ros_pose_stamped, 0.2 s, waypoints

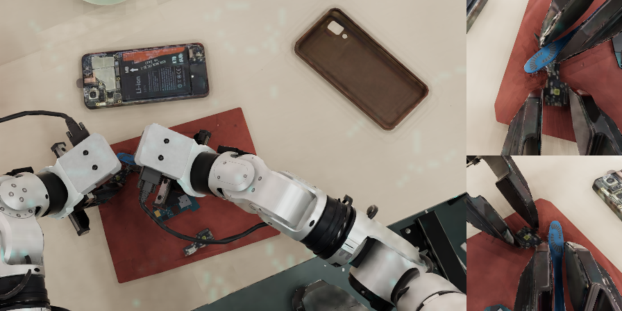R 351 68 22, 55 65 -53, 76 -65 -1, 12. L 345 106 13, 10 -64 -76, -99 -16 0, 19. Camera 86 49 933, 24 -10 -97, -37 -93 0
right_pose: {position: {x: 0.3506, y: 0.0681, z: 0.0221}, orientation: {x: -0.795, y: -0.364, z: -0.439, w: 0.207}}
right_gripper: {position: 0.0115}
left_pose: {position: {x: 0.3448, y: 0.1064, z: 0.0134}, orientation: {x: 0.715, y: -0.610, z: 0.260, w: 0.224}}
left_gripper: {position: 0.0189}

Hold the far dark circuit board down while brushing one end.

right_pose: {position: {x: 0.3511, y: 0.0679, z: 0.0220}, orientation: {x: -0.795, y: -0.364, z: -0.439, w: 0.207}}
right_gripper: {position: 0.0000}
left_pose: {position: {x: 0.3450, y: 0.1064, z: 0.0134}, orientation: {x: 0.714, y: -0.610, z: 0.259, w: 0.223}}
left_gripper: {position: 0.0069}
